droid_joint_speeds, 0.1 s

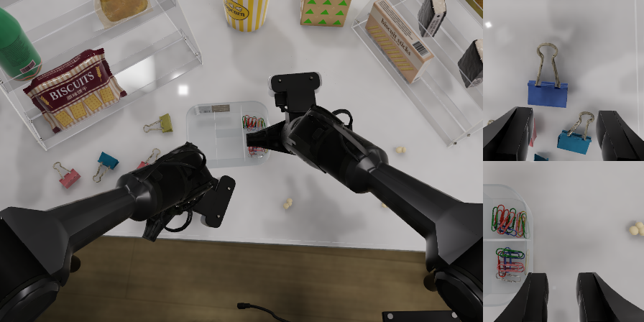R joints 38 105 -71 -22 37 50, 352 -67 82, 42 5 -91, 12 -99 0, 18. L joints -45 106 -61 23 58 48, 253 142 41, 15 26 -95, -94 34 -6, 43. Camera 7 6 850, 36 1 -93, 4 -100 0

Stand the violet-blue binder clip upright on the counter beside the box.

[0.00, 0.00, 0.00, 0.00, 0.00, 0.00, 0.80, 0.03, 0.13, -0.10, 0.02, -0.08, 0.03, 0.53]
